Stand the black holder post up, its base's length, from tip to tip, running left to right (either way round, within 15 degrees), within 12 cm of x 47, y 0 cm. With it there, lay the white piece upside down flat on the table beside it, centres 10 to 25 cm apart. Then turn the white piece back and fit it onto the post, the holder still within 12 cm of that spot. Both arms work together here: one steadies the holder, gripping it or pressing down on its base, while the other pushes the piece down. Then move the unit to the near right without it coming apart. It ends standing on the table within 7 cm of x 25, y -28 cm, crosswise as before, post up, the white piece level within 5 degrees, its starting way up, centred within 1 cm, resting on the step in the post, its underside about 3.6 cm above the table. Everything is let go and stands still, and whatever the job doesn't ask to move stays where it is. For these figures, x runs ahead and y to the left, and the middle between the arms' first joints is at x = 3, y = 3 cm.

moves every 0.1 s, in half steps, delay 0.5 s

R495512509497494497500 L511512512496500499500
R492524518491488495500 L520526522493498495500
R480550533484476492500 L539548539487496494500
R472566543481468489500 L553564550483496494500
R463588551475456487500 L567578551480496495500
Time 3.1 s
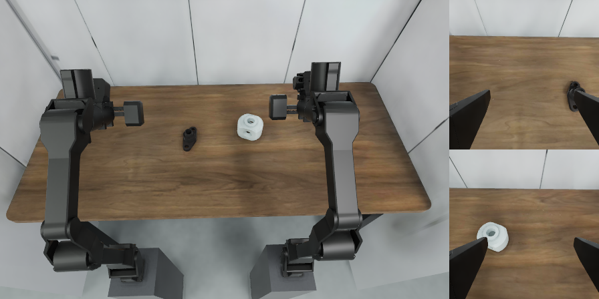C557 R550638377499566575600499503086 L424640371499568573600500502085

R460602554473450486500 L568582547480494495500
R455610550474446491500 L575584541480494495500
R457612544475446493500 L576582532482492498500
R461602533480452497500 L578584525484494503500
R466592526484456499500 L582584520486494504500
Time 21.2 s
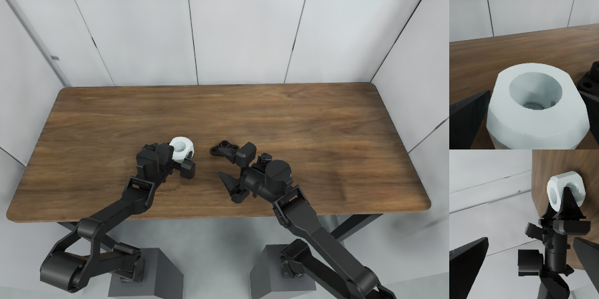C557 R494661343422515560496595470085 L461692374537532587592501461085

L480484455
L480486453
L488490473
L497496490
hold
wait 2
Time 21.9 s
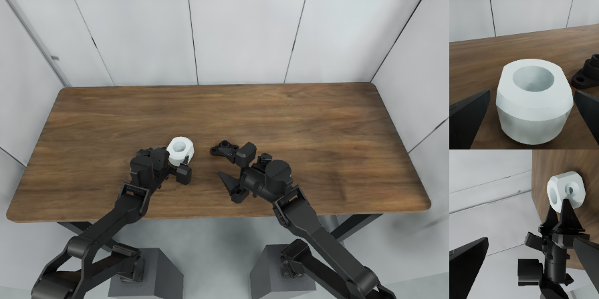C557 R494661343422515560496595470085 L457689366536532588592500461085

hold
L504502512
L509504522499500502500
L514506534497500503500
L515508541
L515508537497500501500
L513508530
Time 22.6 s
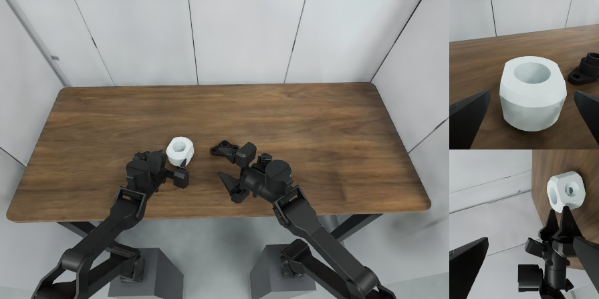C557 R494661343422515560496595470085 L457689366537532587592500461085

L505506516497500501460
L502502505499500502460
L500500500500500500460
L500502500500500500460
L500502500498500499460
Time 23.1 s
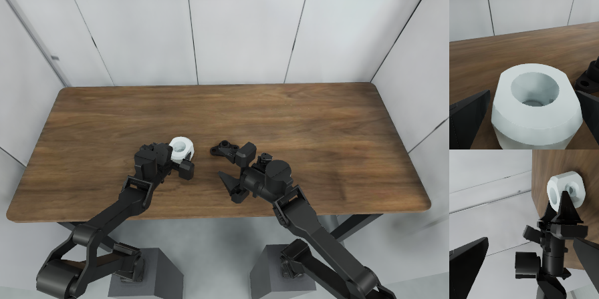C557 R494661343422515560496595470085 L460691374536534587592501461085

L500502500500500500460
hold
hold
hold
hold
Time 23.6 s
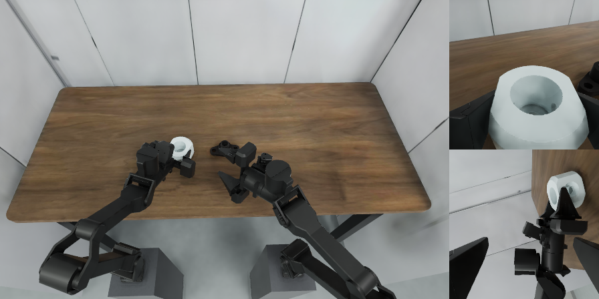C557 R494661343422515560496595470085 L460691375536535587592502461068

L500476500
L500454500
L508442494493498483490
L517442489489494464490
L523454483480490447490
L527462478477490437490
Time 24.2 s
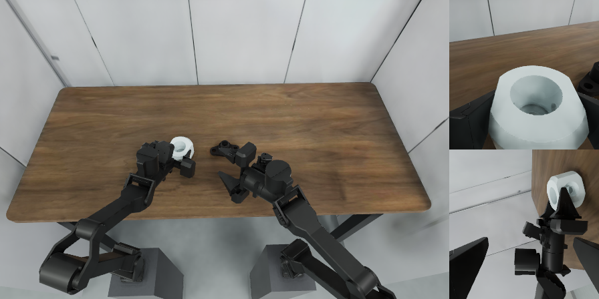C557 R494661343422515560496595470085 L460691375536535586592501461068

L526466475475490432490
L526466473473490431490
L525466471470490433490
L527466471468492434490
L523464470466492433490
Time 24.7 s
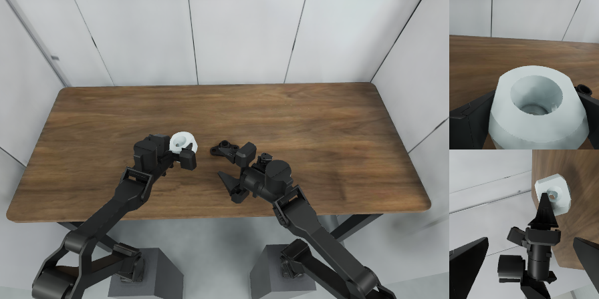C557 R494661343422515560496595470085 L464680372541534585590468469068

L524464468466492433490
L521466469465494435490
L521466469465494437490
L516470472468494447490
L515474475473496455490
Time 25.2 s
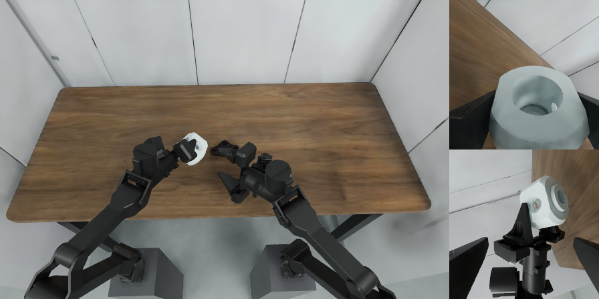C557 R494661343422515560496595470085 L471672365551530581558419494068

L508480484481498468490
L506484487487498476490
L505490493494500487490
L501492498
L497496501
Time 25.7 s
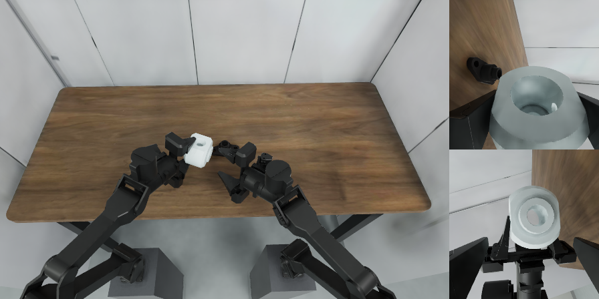C557 R494661343422515560496595470085 L476666358559526577512404523068

L500496500
L500496500
L500496500
L500496500
L500496500
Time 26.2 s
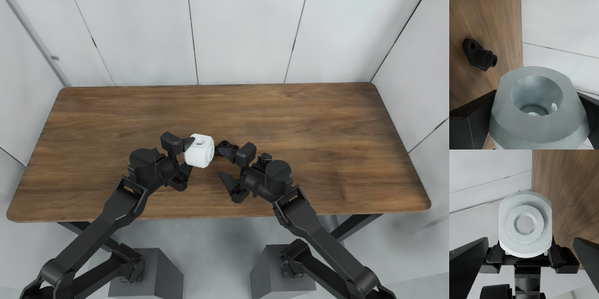C557 R494661343422515560496595470085 L477665356560525576502405530068

hold
hold
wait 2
R490494511
R479492524
R465494534
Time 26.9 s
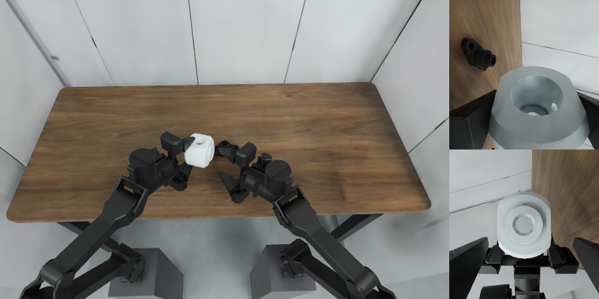C557 R494661343422515560496595470085 L477664356561524576502404529068

R457500538502502501500
R459504532
R467504527
R482502515500500500460
R494500506498500499460
R499502502498502499460
R500500500500500500460
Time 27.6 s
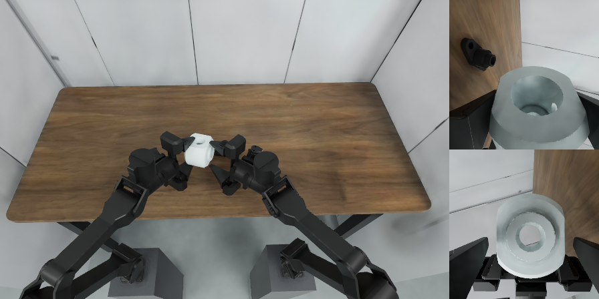C557 R486661351422515560496596471085 L477664356561524576502404529068

R500502500500500500460
R499502502500500500460
hold
hold
hold
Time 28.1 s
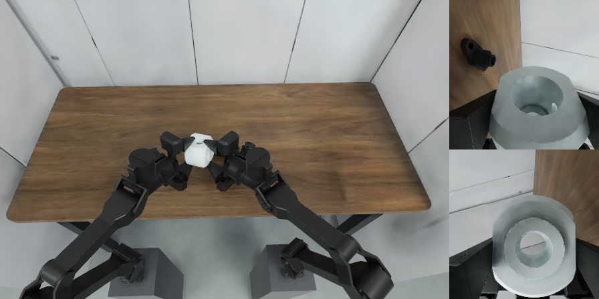C557 R484661352422515561496596471068 L477664356561524576502404529068

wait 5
L500500500500500500519
L500500500500500500519
L500502500499500502518
hold
hold
hold
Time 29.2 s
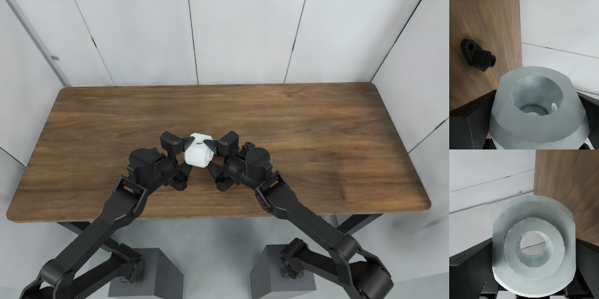C557 R483662352422515560496596471068 L477664356560524576502404529068

hold
hold
L485496482
L472490465
R499500508503502491490 L449486438501500503500
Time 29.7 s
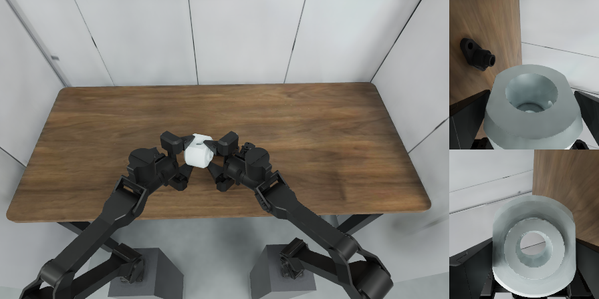C557 R483662353422516560497596471068 L477664356561524576502404529085

R499500516506502483490 L433482418502502505500
R498502529510500470490 L460496457517508523494
R498506537514500460490 L496516505531512538494
R498508548518496447490 L517530538540516550488
R500510555520492437490 L520538545541516554500
R506512555520488431490 L521540543544516556488
R508516551520484431490 L520542539544518556500
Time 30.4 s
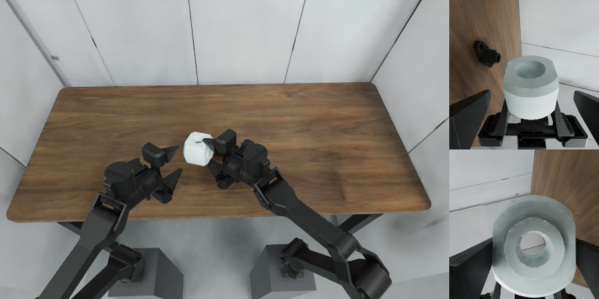C557 R483662356424522561506596474068 L466660343561523576507403524082

R515518548515480431490 L519546538544518556487
R520520545513476431490 L517546536544518556500
R523518538510470434490 L517548531544518556486
R524520534508466435490 L516550527544518556500
R529522527505460436490 L516552522542518555487
